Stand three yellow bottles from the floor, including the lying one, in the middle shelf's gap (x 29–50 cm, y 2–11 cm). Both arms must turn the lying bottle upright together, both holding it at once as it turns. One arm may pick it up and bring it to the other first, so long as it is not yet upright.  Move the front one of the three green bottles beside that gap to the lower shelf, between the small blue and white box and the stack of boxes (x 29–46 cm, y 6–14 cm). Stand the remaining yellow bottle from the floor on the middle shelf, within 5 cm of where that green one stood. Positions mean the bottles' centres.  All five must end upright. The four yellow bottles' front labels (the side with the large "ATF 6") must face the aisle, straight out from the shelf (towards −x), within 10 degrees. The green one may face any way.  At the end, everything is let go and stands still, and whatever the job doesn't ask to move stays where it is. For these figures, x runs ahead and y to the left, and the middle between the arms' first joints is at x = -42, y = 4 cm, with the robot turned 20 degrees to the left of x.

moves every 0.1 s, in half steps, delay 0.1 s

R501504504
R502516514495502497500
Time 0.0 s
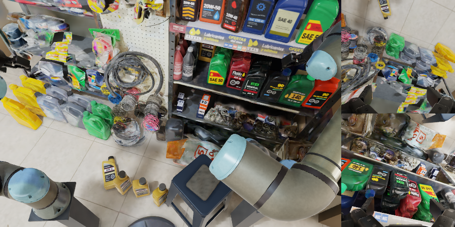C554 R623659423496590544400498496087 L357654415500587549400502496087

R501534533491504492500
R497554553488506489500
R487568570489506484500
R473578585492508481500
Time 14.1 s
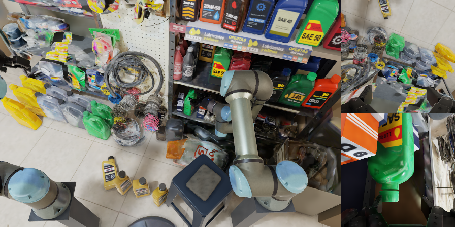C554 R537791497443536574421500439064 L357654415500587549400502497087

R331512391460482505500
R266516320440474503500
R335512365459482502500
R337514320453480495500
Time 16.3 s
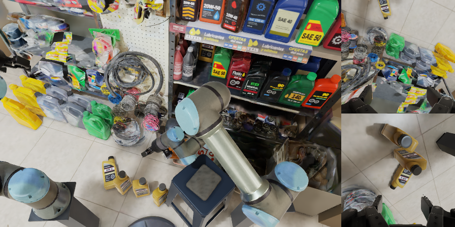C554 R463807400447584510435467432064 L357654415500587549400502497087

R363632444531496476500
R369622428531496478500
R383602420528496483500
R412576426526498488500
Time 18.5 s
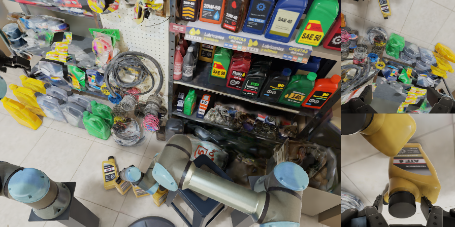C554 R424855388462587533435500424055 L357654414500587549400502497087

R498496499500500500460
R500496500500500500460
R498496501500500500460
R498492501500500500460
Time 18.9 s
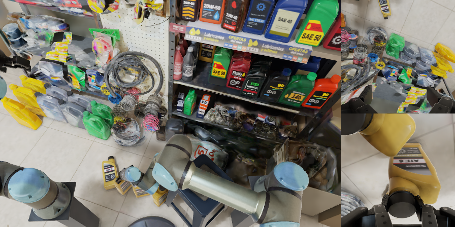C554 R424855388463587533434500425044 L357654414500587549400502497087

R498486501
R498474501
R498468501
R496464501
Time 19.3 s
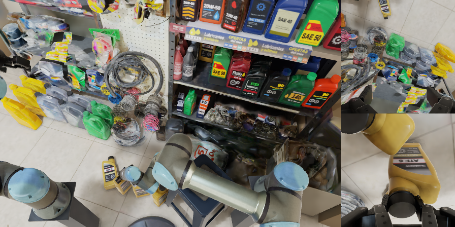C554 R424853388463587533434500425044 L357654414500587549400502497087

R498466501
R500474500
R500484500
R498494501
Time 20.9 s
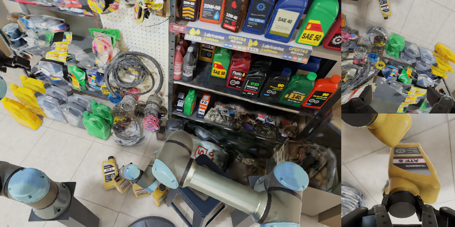C554 R424846388463587533434500425044 L357654414500587549400502497087

R559414522508528500490
R580388523511536501490
R600366523513542502490
R621352521516546506490
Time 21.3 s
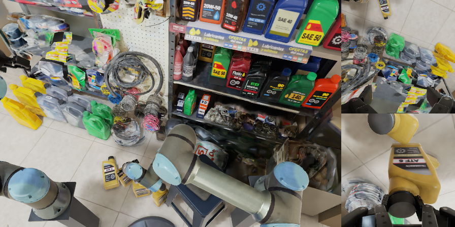C554 R436830392469584544421503439044 L357654414500587549400502497087

R636342517519546507490
R647340511519546509490
R652342506522546510490
R650352500520542511490
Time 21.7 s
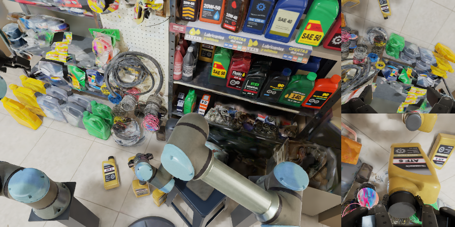C554 R460801394481577561406505465044 L357654414500587549400502497087

R643368496520536511490
R626388495517530510490
R600416494515522508490
R563448494507514504490
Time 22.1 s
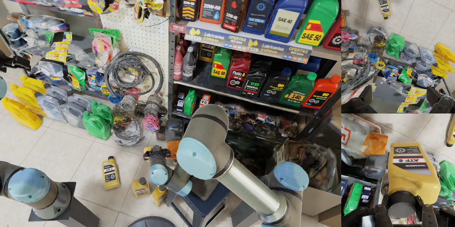C554 R484778394491568573401501487044 L357654414500587549400502497087

R528480496502506501490
R508496500
R504502501
R504502501
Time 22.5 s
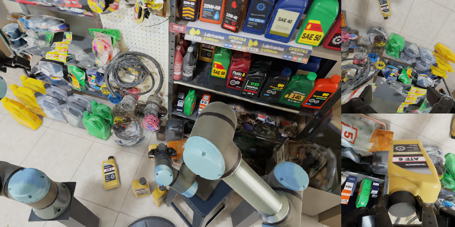C554 R490773393493566575400500491044 L357654414500587549400502497087

R504504501
R504504501
R502502501
R502502499
hold
R501492512502500501490
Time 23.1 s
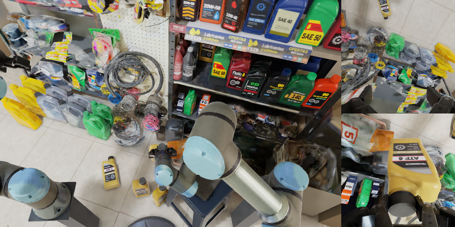C554 R490773393493566575400500491044 L357654414500587549400502497087

R506468550507502504490
R516428606515506508490
R536386658522508512490
R561348695531512514490
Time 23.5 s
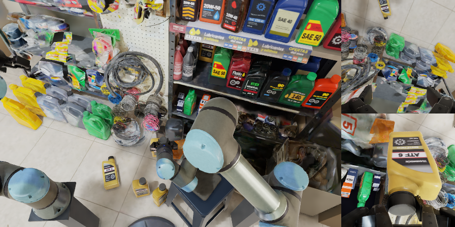C554 R492765405493561579400498493044 L357654414500587549400502497087

R600324713541514511490
R637306712547520505490
R597370634532514501490
R615368616530516497490
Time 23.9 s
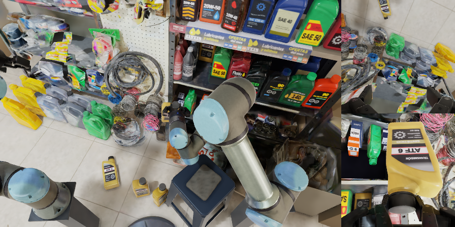C554 R511735442499540592400493502044 L357654414500587549400502497087

R640358609536520494490
R630372597532518495490
R623388570529518494490
R622392554527518492490
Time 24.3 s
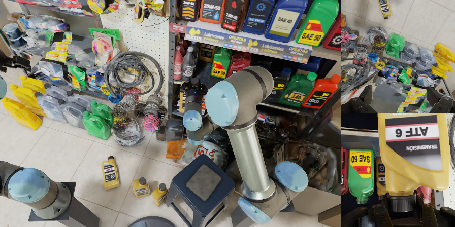C554 R533713459510522597401495511044 L357654414500587549400502497087

R650374556534524488490
R594422529521516492490
R541464513509506495490
R507488504
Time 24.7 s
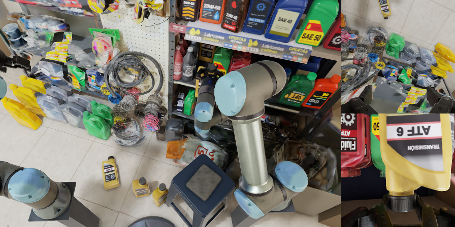C554 R554697467522506597403498522044 L357654414500587549400502497087

R498494501
R498496499
R498496501
R498496501
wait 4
R496506528499506502490
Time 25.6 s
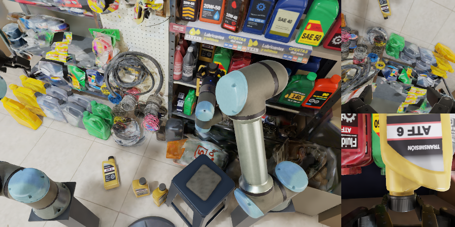C554 R554696468522506597403498522044 L357654414500587549400502497087

R492522586493516506490
R487534635490526509490
R490532624490524507490
R498518565495514504490
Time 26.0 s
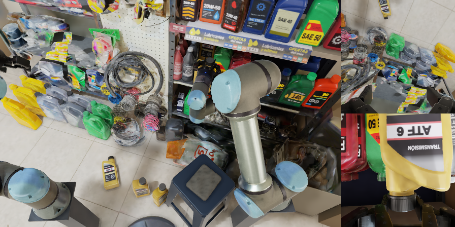C554 R552699483532510594405496532044 L357654414500587549400502497087

R501510516
R502506499
R502506499
R502504499
R502506499
R502504499
hold
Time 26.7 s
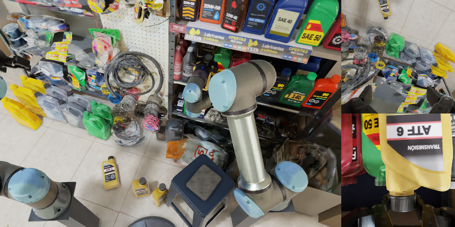C554 R552700488535512593407495536044 L357654414500587549400502497087

hold
hold
R503502526
R512504590
R530508666
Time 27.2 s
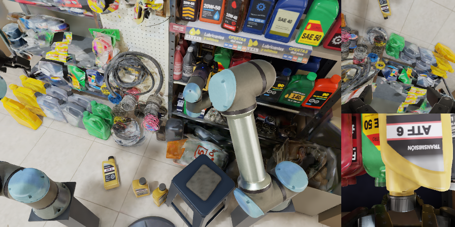C554 R553701491535512593407495536044 L357654414500587549400502497087

R551508710
R564508698
R553504639
R527502565
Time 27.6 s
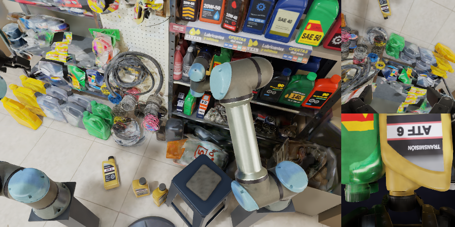C554 R561702525535512593407495536044 L357654414500587549400502497087

R507500517
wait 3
R498504501
R498508501499502498490
R500510500
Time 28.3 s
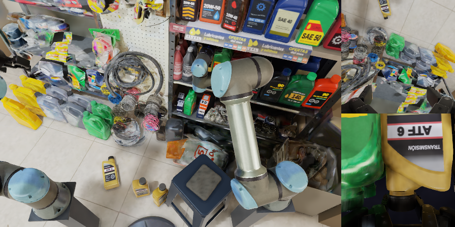C554 R564703530535512593407496536044 L357654414500587549400502497087

R500506500
hold
R500504500
R500504500498500499520
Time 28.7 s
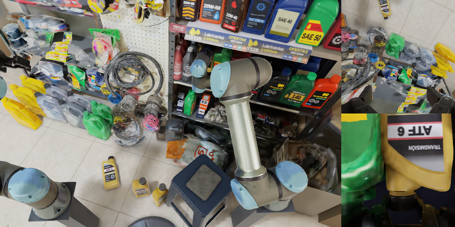C554 R564704530536512592407496537044 L357654414500587549400502497087

R500502500498500499520
R500490500498500499520
R499476498500500500514
R499478498
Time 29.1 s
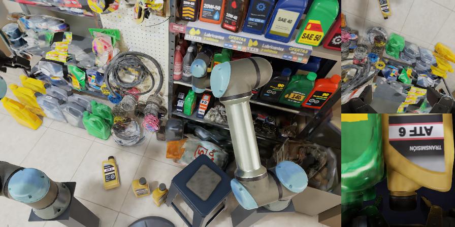C554 R564703530536512592407497537063 L357654414500587549400502497087

R499490498
hold
hold
R488498487499498502500
R461498453493496506500
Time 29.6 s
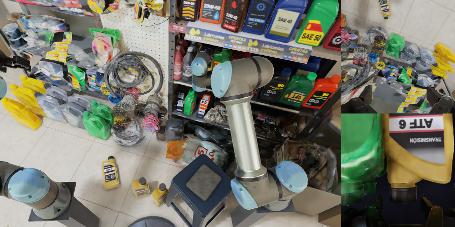C554 R564701530536513592407497537064 L357654414500587549400502497087

R427498400487494512500
R404498349481494514500
R403500312479494514500
R417504295479494512500
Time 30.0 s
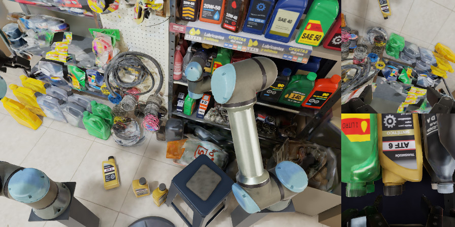C554 R551701510532523592406494534064 L357654414500587549400502497087

R442508300481496512500
R463510332484498509500
R482508389489498505500
R494504450
